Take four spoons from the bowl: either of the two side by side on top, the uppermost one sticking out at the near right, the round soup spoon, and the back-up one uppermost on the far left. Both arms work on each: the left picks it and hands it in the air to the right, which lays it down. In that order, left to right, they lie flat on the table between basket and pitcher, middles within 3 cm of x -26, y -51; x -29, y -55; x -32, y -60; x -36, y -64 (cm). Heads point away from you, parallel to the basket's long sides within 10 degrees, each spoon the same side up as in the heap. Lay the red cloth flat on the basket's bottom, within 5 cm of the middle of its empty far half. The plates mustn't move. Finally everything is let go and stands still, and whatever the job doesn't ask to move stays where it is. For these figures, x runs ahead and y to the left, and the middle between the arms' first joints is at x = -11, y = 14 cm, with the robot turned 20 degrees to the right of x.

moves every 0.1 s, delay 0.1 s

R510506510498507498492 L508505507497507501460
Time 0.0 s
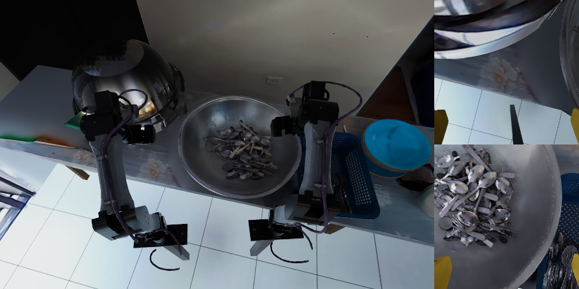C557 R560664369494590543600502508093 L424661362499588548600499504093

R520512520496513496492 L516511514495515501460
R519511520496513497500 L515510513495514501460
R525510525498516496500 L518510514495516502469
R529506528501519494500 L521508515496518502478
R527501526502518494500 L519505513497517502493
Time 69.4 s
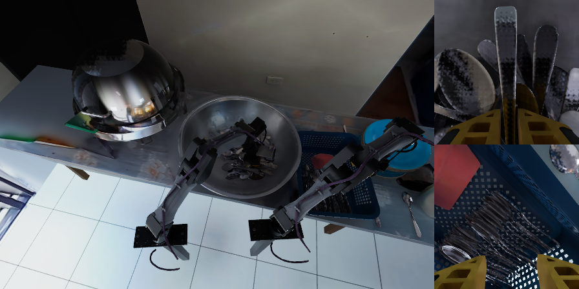C557 R634700348494600499564503423036 L543730371544589485469500405009

R453476510501516502500 L492457502505501491492
R455478509501515503500 L493450502507501487492
R452478509502515504500 L502440505508495486492
R451478510502515504500 L514430507509490484492
R453480507502514504500 L521427509509488483492
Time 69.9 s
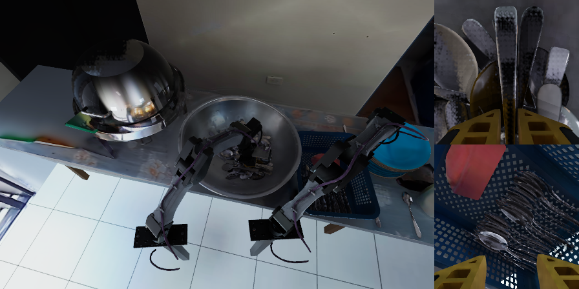C557 R620696354494600500551503414036 L538729369543589485471498404009

R451479507503514504500 L528428507509486483492
R450479506503515504500 L534430504509484483492
R454480505503514504500 L535435500508486484492
R453479506503515504500 L541437498509485482492
R454481504502515504500 L542437499509485481492
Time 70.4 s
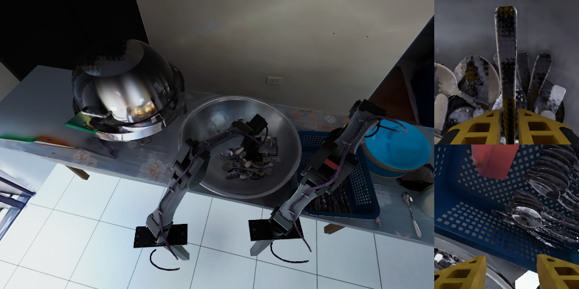C557 R605692361493600504538507408036 L545719370550586497488503401009

R455482502502514505500 L542437501510485481492
R465485498502511504500 L533438504510489482492
R470485495501510504500 L530440504510490483492
R473486494501509504500 L529441504511491482492
R473487495501507504500 L530442500511493482492
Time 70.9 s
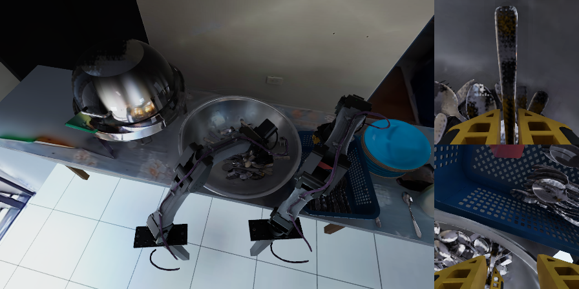C557 R594689365492599508525510404036 L554716368554584507504506400009

R474487494501506504500 L531442498511495482492
R477487494501505503500 L533442497511497481492
R479488493501504503500 L534443497511499481492
R480489493501503503500 L535443495510500481492
R481489492501503503500 L536443493510501480492
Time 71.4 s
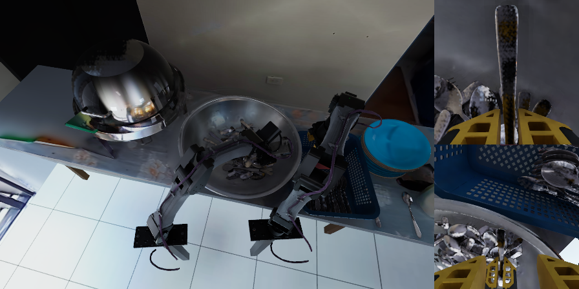C557 R588687366490599509519511402036 L556716368552584515514509401009

R481488493501503503500 L537443492510501480492
R483489493501502502500 L536444493510502480492
R486490492 L535444492509504480492
R488490491 L533445492509505480492
R490491491 L532445492509506481492
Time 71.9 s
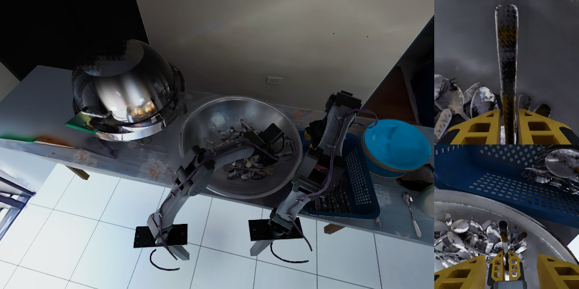C557 R586686367490599510516512402036 L557715368552583520520511403009

R490491491 L531446492508507481492
R490491491 L531446491508507481492
R491491492 L530447492508507482492
R494495494 L527451492507507483492
R497499497 L519462496505506487492
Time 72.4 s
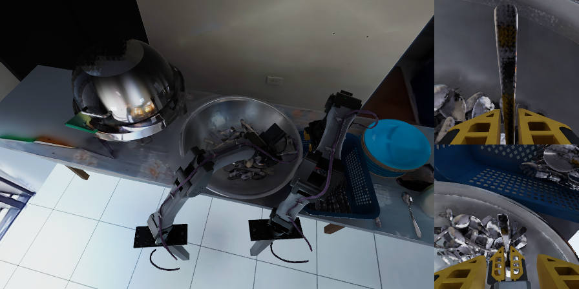C557 R583684365489599512516513402036 L563709366559578521518513402009

L504479508504501493492
L491495519502496499492
L487503521501494502492
L488505516501495503492
L493505508500497503492
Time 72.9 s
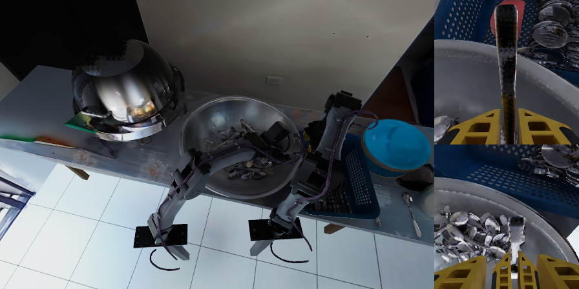C557 R583684365489599511516513402036 L567700364569570520514514402009

L496505502500498503492
L498505500500499503492
L498505500500499503492
L498505499
L499504499
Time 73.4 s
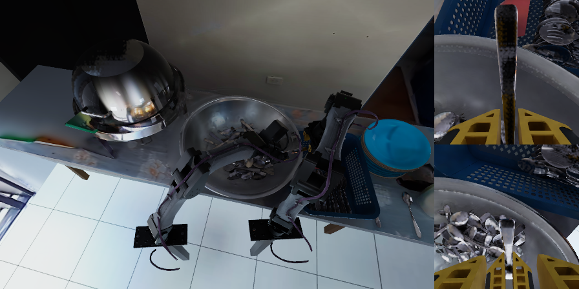C557 R583684365489599511516513402036 L566700365568570521515514402009

L500503499
L501502499
hold
hold
hold
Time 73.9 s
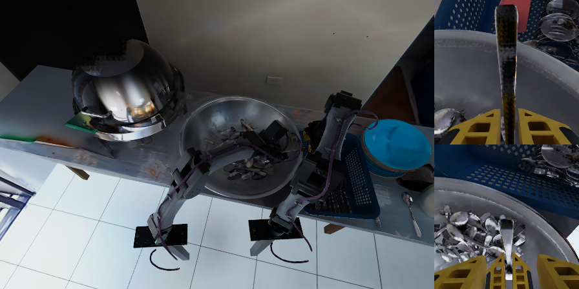C557 R583684365489599511516513402036 L566701366567571521516514402009

L501502501
L500503500
L500503500
L500503500
L500503500
L500503500
L500503500
L500503500
R498509503502499500500 L500503500
R497517504504499500500 L500503500
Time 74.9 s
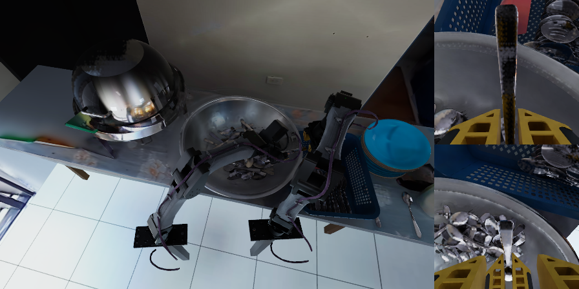C557 R583684365488599511516512402036 L566700366567571521516514402009

R496522505505498500500 L500503500
R497515508508498499500 L500503500
R499503509510498497500 L500503500
R500498509510499496500 L500503500
R500498507509499497500 L500503500
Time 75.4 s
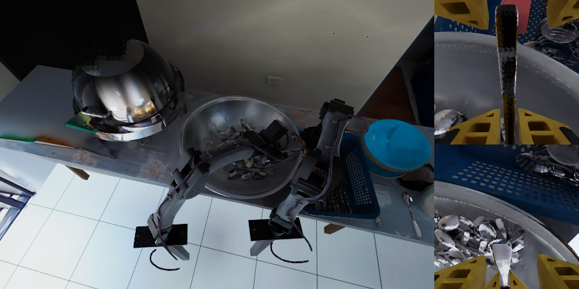C557 R581694365486599509517511402036 L566700366567571521516514402009

R499500506507499498500 L500503500
R499502505506499498500 L500502500
R499502505506500498500
R499502504506500498500
R500499504506500498500
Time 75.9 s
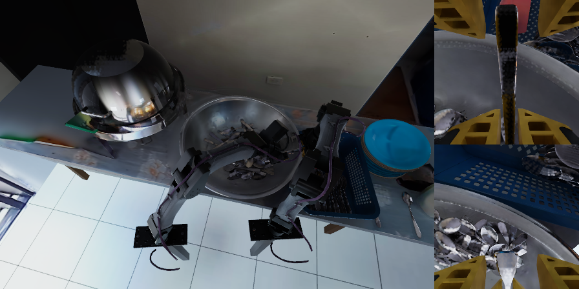C557 R581696366486599510518513402036 L566701366567571521515514402009

R500495504506500498500
R500493504506500498500
R500493503506500498500
R500493502505500498500
R499493501505500498500
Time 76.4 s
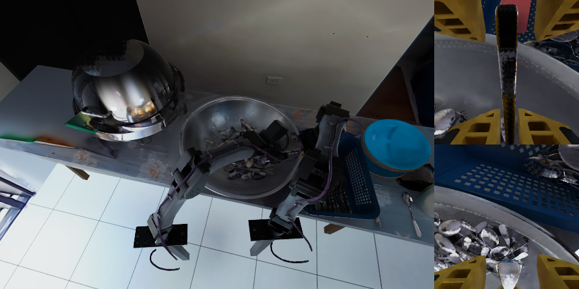C557 R581698367487598511518513403036 L566701366567571521515514402009

R499493501504500499500
R499495501503500499500
hold
hold
hold
